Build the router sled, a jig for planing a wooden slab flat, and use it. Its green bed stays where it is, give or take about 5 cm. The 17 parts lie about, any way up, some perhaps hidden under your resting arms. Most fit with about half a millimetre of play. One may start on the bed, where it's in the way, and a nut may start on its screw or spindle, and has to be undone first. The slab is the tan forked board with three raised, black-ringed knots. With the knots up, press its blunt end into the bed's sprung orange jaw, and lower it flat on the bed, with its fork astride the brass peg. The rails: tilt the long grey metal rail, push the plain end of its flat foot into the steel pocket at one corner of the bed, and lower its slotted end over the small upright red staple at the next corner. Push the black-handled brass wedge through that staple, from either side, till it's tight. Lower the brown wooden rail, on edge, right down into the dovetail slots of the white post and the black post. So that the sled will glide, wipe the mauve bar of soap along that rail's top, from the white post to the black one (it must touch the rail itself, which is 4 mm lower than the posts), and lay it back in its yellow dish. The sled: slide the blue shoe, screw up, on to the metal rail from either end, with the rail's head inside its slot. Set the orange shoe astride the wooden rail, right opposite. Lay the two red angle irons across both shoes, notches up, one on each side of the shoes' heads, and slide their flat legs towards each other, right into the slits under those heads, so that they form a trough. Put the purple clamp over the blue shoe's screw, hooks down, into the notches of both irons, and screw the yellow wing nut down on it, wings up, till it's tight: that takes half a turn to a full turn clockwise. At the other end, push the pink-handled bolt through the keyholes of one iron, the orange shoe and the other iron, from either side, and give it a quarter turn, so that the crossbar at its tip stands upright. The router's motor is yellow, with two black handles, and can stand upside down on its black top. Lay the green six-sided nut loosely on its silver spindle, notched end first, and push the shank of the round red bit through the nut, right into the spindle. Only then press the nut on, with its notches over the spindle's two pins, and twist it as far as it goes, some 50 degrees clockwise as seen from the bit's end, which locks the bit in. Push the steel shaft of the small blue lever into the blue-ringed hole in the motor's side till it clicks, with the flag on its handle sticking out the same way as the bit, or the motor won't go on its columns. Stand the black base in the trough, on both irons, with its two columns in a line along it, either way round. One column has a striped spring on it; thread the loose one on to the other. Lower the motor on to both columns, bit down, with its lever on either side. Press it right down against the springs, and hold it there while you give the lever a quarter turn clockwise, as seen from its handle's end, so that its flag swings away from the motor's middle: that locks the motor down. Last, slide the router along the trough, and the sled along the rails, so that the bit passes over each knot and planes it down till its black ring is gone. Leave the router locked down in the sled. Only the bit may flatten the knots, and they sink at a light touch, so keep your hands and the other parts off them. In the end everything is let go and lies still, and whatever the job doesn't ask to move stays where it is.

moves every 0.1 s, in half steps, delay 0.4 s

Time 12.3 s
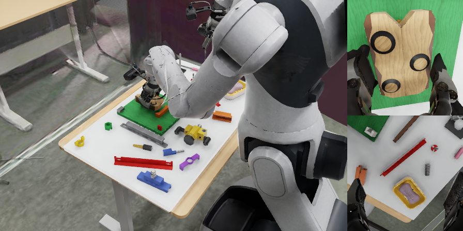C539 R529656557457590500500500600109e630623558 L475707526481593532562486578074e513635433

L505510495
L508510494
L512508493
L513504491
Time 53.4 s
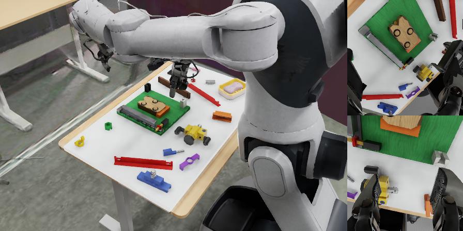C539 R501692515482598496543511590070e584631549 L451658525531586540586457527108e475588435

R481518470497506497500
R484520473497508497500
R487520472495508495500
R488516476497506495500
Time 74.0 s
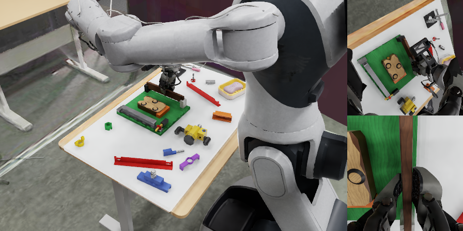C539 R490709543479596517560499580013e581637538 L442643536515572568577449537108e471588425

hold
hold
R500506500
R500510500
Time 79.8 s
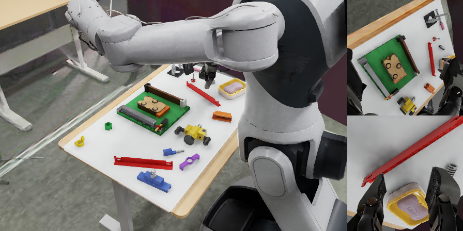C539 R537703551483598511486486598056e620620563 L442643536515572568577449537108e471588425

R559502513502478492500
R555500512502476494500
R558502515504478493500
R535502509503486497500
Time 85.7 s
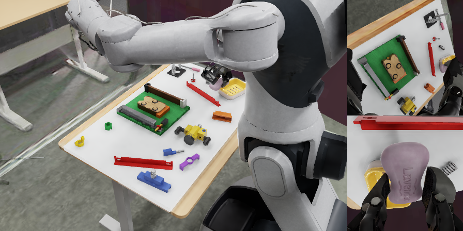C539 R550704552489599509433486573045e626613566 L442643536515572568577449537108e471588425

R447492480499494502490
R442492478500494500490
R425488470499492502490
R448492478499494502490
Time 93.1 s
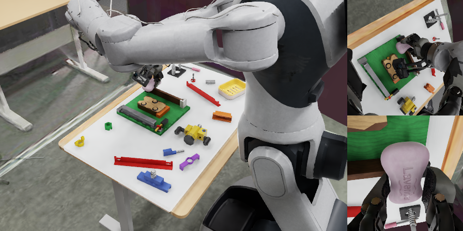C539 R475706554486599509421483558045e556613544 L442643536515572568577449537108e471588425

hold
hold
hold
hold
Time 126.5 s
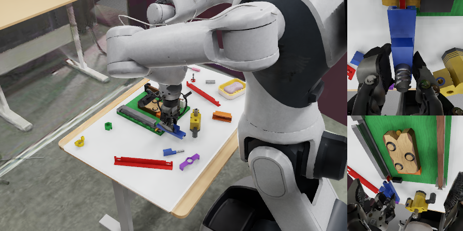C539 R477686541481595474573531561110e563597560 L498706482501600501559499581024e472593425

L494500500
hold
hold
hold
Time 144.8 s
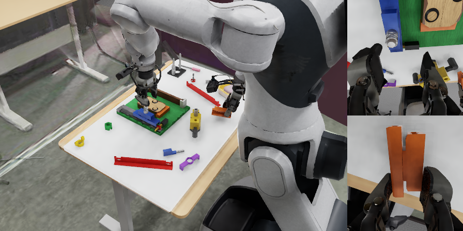C539 R554711510468595496526513596038e601607572 L478688503507600503564493577047e478571444

R480488511507482514490 L532472529508514486500
R482488512507482514490 L528472528505514487500
R474482514509476519490 L541464533507518483500
R482488514509482515490 L531472531507514487500
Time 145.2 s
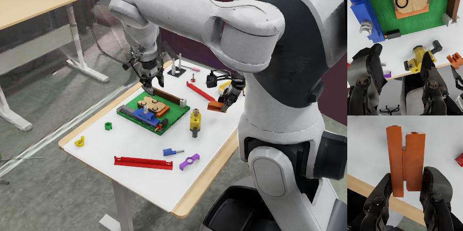C539 R549707513457590496511509599038e600602574 L486680509519598507572481567047e478568443

R480488513507482514490 L530472528507514487500
R476486514508476519490 L539464533509518482500
R479488515509482515490 L532472529507514487500
R481490516509484515490 L530474528507514487500
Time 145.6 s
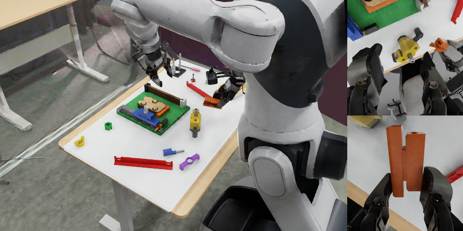C539 R544703515447585494495504600038e599597575 L493674514531595508576470558047e479568445

R474484514509478521490 L543466532509520482500e509524515
R482490514509482515490 L534474528506514485500e506524510
R479488515509480515490 L515490514502504494500
R472482513509474521490e505486503 L501500504
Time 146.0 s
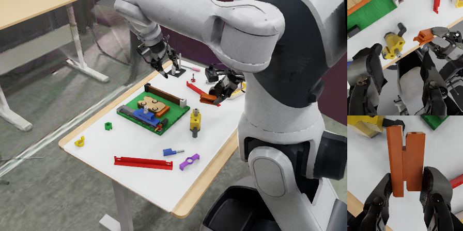C539 R540700517439579490482498598038e597594576 L500667520542590509578459547047e480569447

R465480522512472524490e507486504
R469482525512472524490
R467482524512472524490
R467482522512472524490
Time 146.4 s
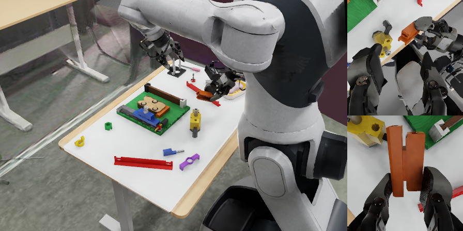C539 R534697519431570484467489594038e596591576 L505663524549587508578452540047e481572449

R468482520512472524490
R468482520512470524490
R468482520512470524490
R467482522514472524490
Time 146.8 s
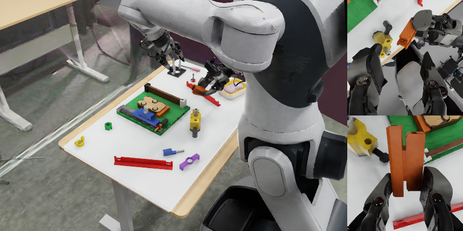C539 R527692522423559474452475584038e596588577 L505663524549587508578452540047e481572449

R468482520512472524490
R468482519512470524490e492504498
R468484519513472522490e492506498
R473486518509480519490
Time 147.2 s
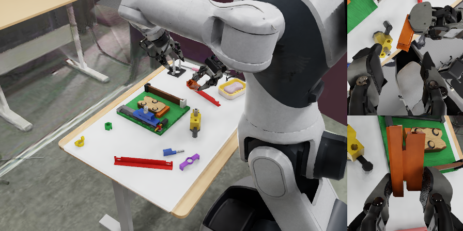C539 R520688525421547462442458570038e593586577 L505663524549587508578452540047e481572449

R480490513506482516490
R490496506504490509490
R490498506505492505490
R491496504504490507490
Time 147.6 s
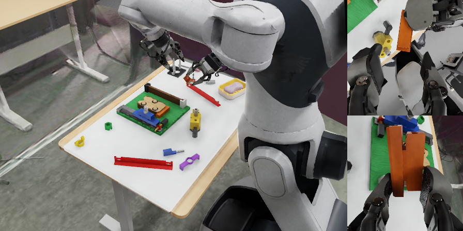C539 R514683528422538450438443554038e591586576 L505663524549587508578452540047e481572449

R488494505504490507490
R490496506504490507490
R491494504504490507490
R490496506504490507490
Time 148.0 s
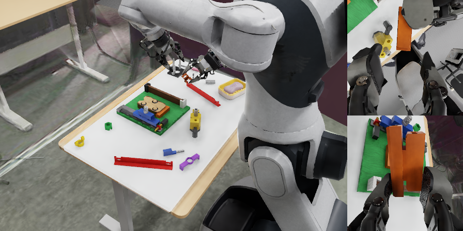C539 R511682530424534444438437547038e589587576 L505663524549587508578452540047e481572449

R495498503501494504490
hold
hold
hold
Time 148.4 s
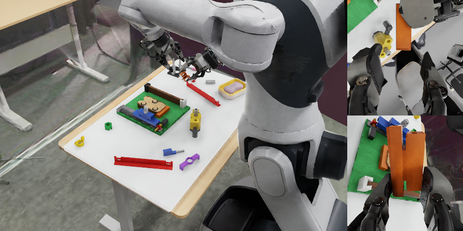C539 R509680531426531440438432540038e587587575 L505663524549587508578452540047e481572449

hold
L510516501502500501489
L518530501502500501489
L518526496500502500492
L513522497
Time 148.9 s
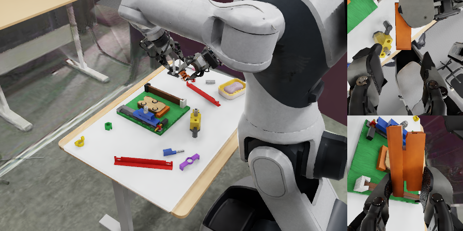C539 R508680531427530439439431539038e587587575 L505663524549587508578452540047e481572449

L510522501
L509518498
L506516500
L506514502
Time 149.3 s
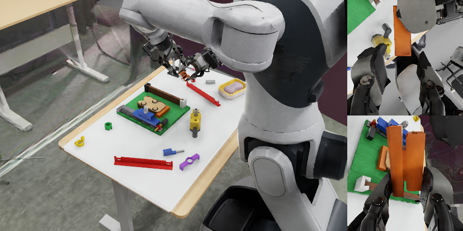C539 R508680531427530439439432539038e587587575 L507667524549587509579452539037e482574450

L506516500
L504514499
L504514499
L506514502
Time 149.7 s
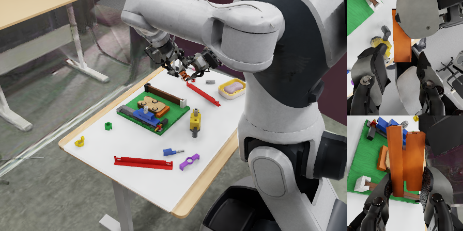C539 R508680531427530439439432539038e587587575 L509670524549587509579452539036e482575451

L504512501
L500506500500500500463
L498502499500500500463
L500500500500498500476
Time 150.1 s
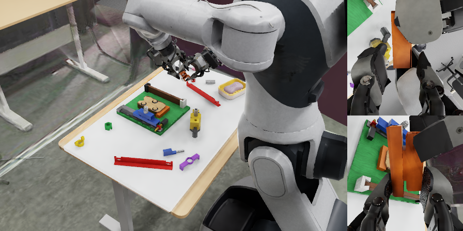C539 R508680531427530439439432539038e587587575 L511673525549587509579452539036e483577451

L500500500500498500477
L500500500500500500477
L500500500502500501477
hold
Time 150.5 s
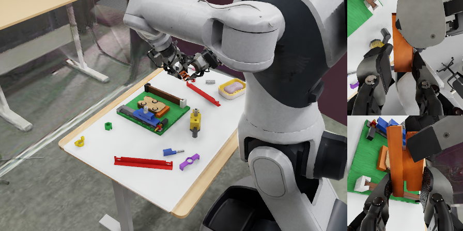C539 R508680531427530439439432539038e587587575 L511674525548587509579452539023e483578452

hold
hold
hold
R500498500500500500514
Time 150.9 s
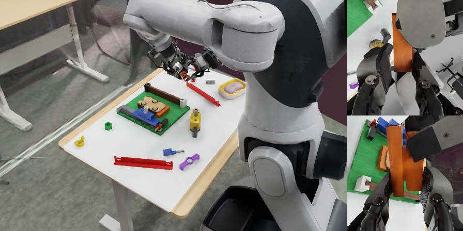C539 R508680531427531439439432539038e587587575 L511674525548587509579452539023e483578451

R500498500500500500511
R500500500500500500509
hold
hold
hold
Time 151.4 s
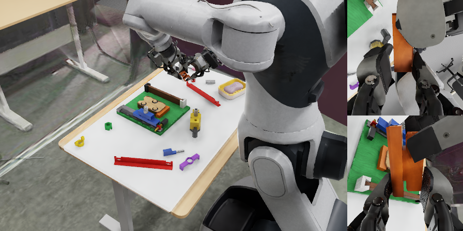C539 R508680531427530439439432539043e587587575 L511674525548587510579452539023e483578451

R517496513
R529490524
R534488530
R520494518
R517496515
R517494513
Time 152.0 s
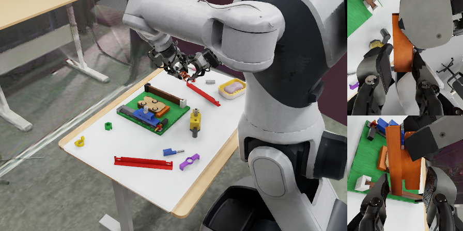C539 R510679532427530439439431539047e588587575 L511674524548587510579452539023e483578451

R519496515
R515496512
R514496510
R512496509
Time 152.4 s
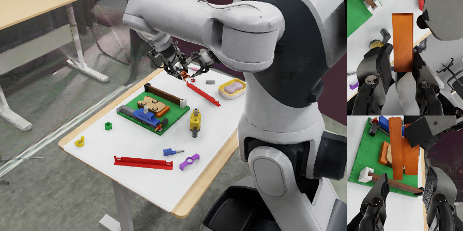C539 R514678536427530439439431539047e592585576 L511674524548587510579452539023e483578451

R512498509
R514498510
R509500504
R506500502
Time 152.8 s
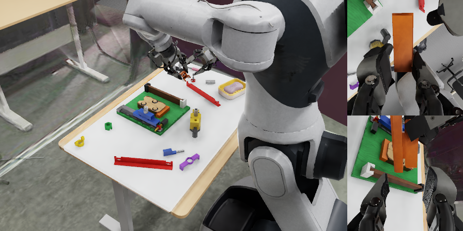C539 R516677538427530439439431539047e594583577 L511674525548587510579452539023e483578451

hold
hold
hold
hold
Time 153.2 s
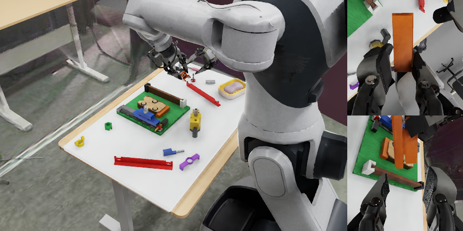C539 R518676539427530439439431539047e595583577 L511674525548587510579452539023e483577451

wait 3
R520492520499492502540 L497512505501492511490
R541482540499484504540 L494524509505484520490
R539486549499486504540 L499522502504488518490
R539486549499488504530 L498522501504488518490
R547484548498484506518 L494526507505484522490
R544486545501486504508 L499522502503486519490
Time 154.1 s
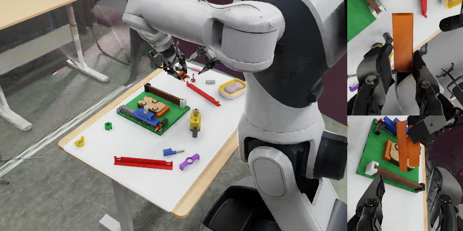C539 R521675541430529435437431537069e597582578 L510676526543589513579456542023e483577451

R542488546501486504500e525512500 L501522502504486518490
R547482548499484504500e525516500 L500524506505484520490
R537484547498488506500 L505524503504488518490
R518494525499494502500 L507528504505486520490e504532501
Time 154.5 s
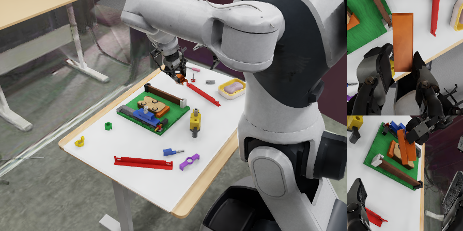C539 R530671549437526427436430531107e600583578 L508681528527594520580467550023e482576450

R502502507 L502534509507480527490e507544504
L508538508507478527490
Re513506499 L511538507506480524490
Re515506500 L514524504503488513490
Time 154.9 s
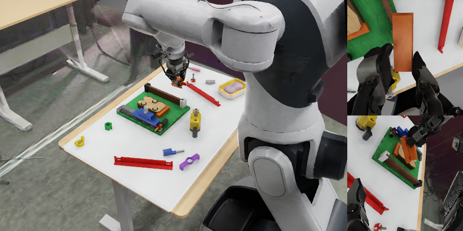C539 R539668557444524421435428525108e604584578 L506685529509596526578478558023e483578451

R497498503 L509522504503488511490
L497520510506486518490e525522521
L507526504504486516490e531520525
L506516502502494509490
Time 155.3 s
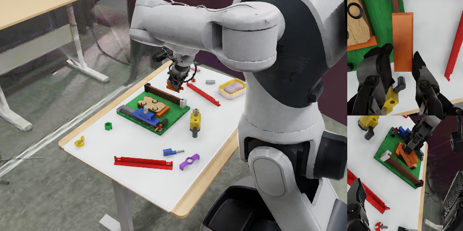C539 R539668558444524420434429524108e604585578 L504692531486594530572489568023e486587453

L500514500500494506490
L498514501501492511490
Re515506500 L506516502502492509490e526508519
Re515506500 L508518502502492509490e529502524
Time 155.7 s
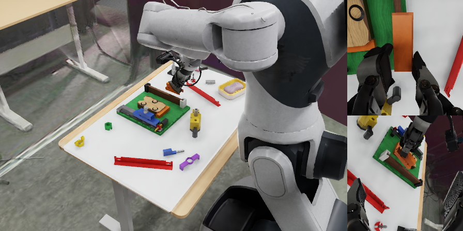C539 R539668558444524421435428525108e605586578 L504695533473591531567494574023e490592456

L495512505503492513490
L498512501502494509490
L507510498
L504504499e506494508
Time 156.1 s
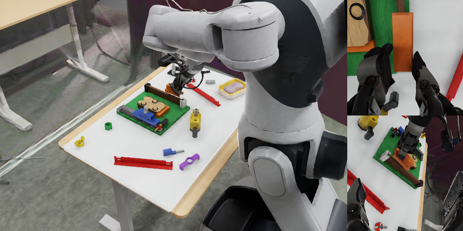C539 R539668558444524420434429524108e606586578 L504698533465589530562498578023e494594458

Le504492507
hold
hold
hold
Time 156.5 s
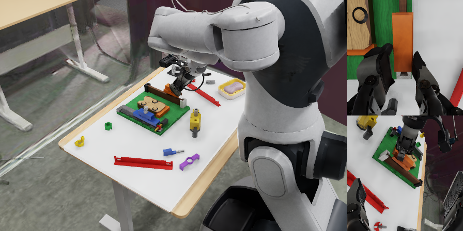C539 R539668558444523421435428525108e607587578 L503700533460586530560500580023e497596460

hold
L500506500
L500512500
L502514499
L505514497e513496512
L502516499e515494514
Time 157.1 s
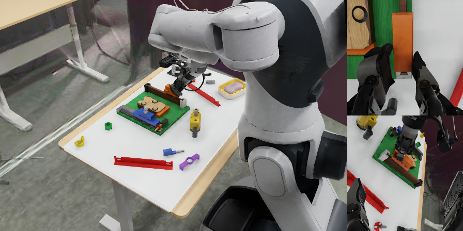C539 R539668558444524421435428525108e607587578 L503700533460586530560500580023e497595461

L496510499
L496512499
L502514499
L503514497
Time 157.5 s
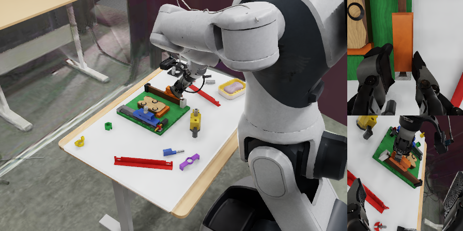C539 R539668558444524421435428525108e607587578 L504702533460587530560499580023e499596462

L503512497
L502508499
L504504499
L500500500
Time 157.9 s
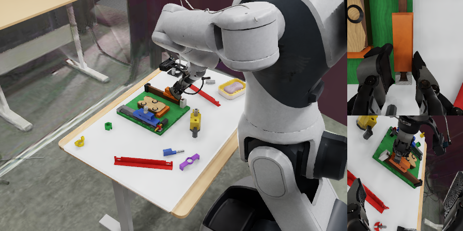C539 R539668558444524421435428525108e607587578 L503704534459586530560500580023e500596463

hold
hold
hold
hold
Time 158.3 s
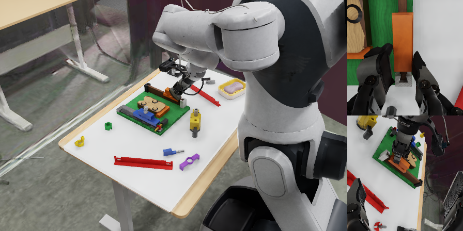C539 R539668558444524421435428525108e607587578 L502705534459586530560500580023e501596463

L500500500500500500526
L500500500500500500526
L500500500500500500522
L500500500500500500505
hold
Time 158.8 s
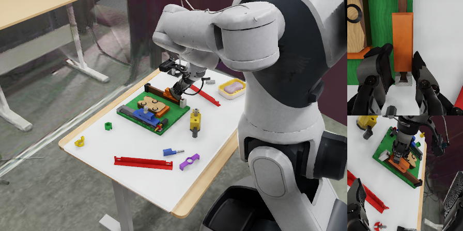C539 R539668558444524421435428525108e607587578 L503705534460586530560500580024e501596463

hold
hold
L508484494
L518466488
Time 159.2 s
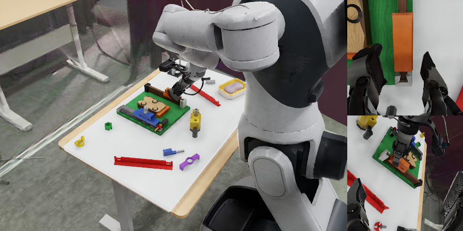C539 R539668558444524421435428525108e607587578 L503705534460586530560500580047e500596463

L524456486
L524456488
L514474493
L507492498e500484506
Le504488507
hold
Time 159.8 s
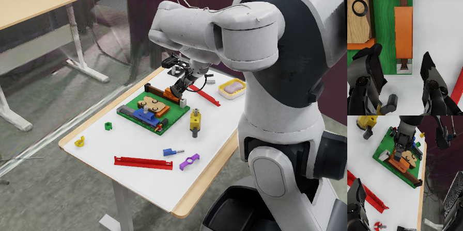C539 R539668558444524421435428525108e607587578 L505698531459586530560500580047e498593462

hold
hold
hold
hold
